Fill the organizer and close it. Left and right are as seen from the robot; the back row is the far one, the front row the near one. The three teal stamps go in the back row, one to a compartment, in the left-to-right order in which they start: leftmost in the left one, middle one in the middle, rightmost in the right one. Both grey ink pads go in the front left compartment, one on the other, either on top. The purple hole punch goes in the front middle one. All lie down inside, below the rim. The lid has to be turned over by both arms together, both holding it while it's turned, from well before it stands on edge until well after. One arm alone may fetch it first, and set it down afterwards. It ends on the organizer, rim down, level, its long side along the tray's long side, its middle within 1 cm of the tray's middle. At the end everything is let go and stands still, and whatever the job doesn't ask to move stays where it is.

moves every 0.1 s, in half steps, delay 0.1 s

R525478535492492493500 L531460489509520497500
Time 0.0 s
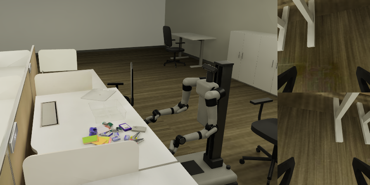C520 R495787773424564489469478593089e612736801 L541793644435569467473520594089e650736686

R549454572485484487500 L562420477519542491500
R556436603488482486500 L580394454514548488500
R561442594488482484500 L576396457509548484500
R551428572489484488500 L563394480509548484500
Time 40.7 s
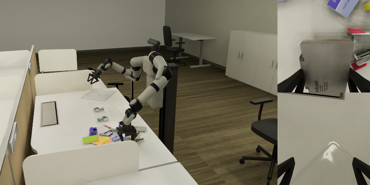C520 R388671788436568465453501588089e494663812 L481701580502600501594498533060e541603625

L484416568499530502490
L482464601500546500490
L480498626501554498490
L475498622500554500490
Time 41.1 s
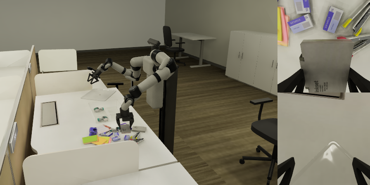C520 R388671788436568465453501588089e494663812 L477687595502600500599498510060e548593627

L471494619499554502490
L472494617499552502490
L475500622501554503490
L471500625501554503490e487514494
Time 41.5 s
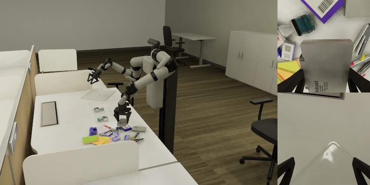C520 R388671788436568465453501588089e494663812 L472688619501600499596498473060e548592628

L471500625500554500490e480520491
L478506625501554498490
L482510627501554498490
L480506630501556498490
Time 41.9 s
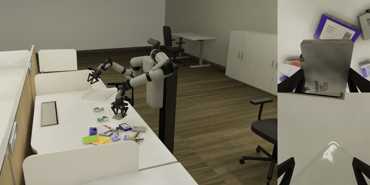C520 R388671788436568465453501588089e494663812 L466688644499600499580500440060e543595627

L478504632501556498490
L477504629501554498490
L477504629503556499490
L478506632503556499490
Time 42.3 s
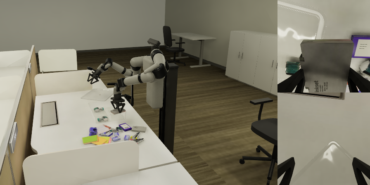C520 R388671788436568465453501588089e494663812 L461689669500600499552499414060e531602627

L486504580500534500490
L495500528500512500490
L502500492
L502500492
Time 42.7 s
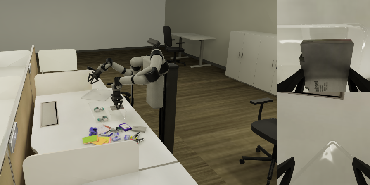C520 R388671788436568465454501589089e495663812 L459690684500600501533501405060e521607629

L502498494
L501498496
L501498496
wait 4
L501524498
L501550498
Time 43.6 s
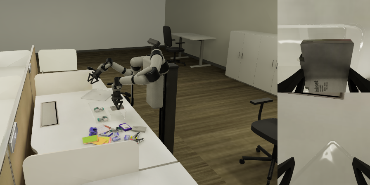C520 R388671788436568465454501589089e495663812 L459690683500600500533500405060e521608629

L501566503
L506566513
L501550511
L499538508
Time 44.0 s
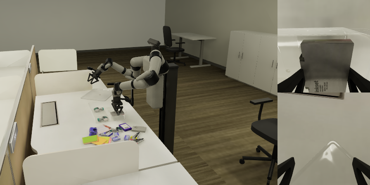C520 R388671788436568465454501589089e495663812 L459702681501600499532499405060e520614630

L497522510
L499514508
L498506508502498501514
L498502506502498501505
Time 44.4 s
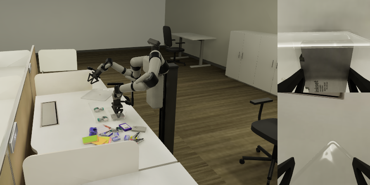C520 R388671788436568465454501589089e495663812 L459706681501600499532499405060e519617630

L498500506
L498500506
L498500506
L498500506
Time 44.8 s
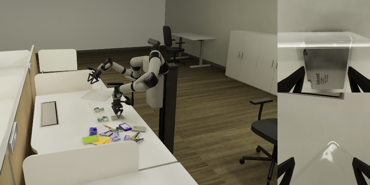C520 R388671788436568465454501589089e495663812 L459707682501600499533499406065e519617630

L501500504
L501500504
hold
hold
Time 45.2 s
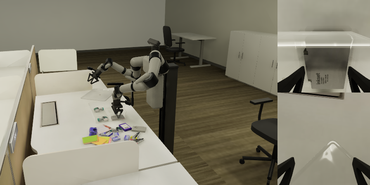C520 R388671788436568465454501589089e495663812 L459707682500600500533500406064e519616630

hold
L501442503
L500386500
L511368474497508503514
L524386440494514506514
L564446412496520501508
